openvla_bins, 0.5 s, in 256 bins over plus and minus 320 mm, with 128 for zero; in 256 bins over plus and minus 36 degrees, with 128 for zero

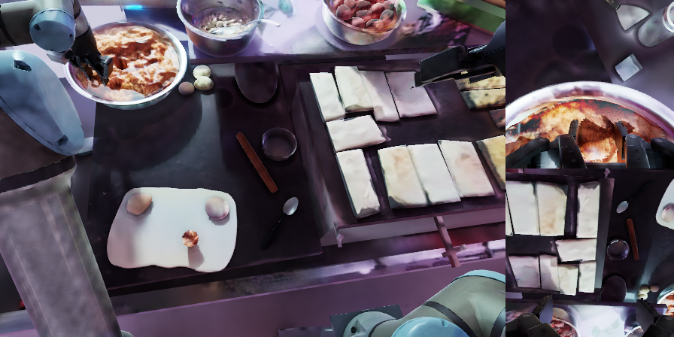R 287 -136 481, -15 0 99, -98 12 -15, 88. L -441 -258 907, -8 45 89, -95 -30 7, 42. Camera 1056, 8 -45 -89

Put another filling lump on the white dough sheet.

128 128 128 128 128 128 255 130 131 127 128 128 128 121
